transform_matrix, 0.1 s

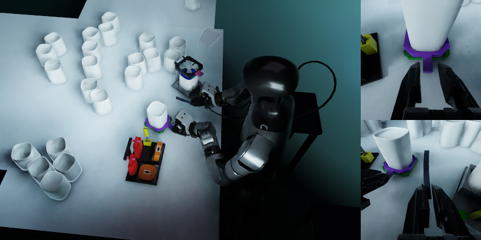R 283 -148 70, 89 19 -41, 21 -98 0, 9. L 326 -31 30, 85 -15 -50, -16 -99 1, 27. Camera 58 608 1090, 20 -53 -83, -94 -35 0
right matrix: 0.397 0.210 0.893 0.283 0.085 -0.978 0.192 -0.148 0.914 0.000 -0.406 0.070; gripper: 0.009
left matrix: 0.496 -0.165 0.853 0.326 -0.073 -0.986 -0.148 -0.031 0.865 0.011 -0.501 0.030; gripper: 0.027

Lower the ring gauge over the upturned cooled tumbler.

right matrix: 0.399 0.211 0.892 0.283 0.086 -0.978 0.192 -0.148 0.913 0.000 -0.408 0.069; gripper: 0.000
left matrix: 0.480 -0.205 0.853 0.302 -0.086 -0.979 -0.186 -0.022 0.873 0.016 -0.487 0.055
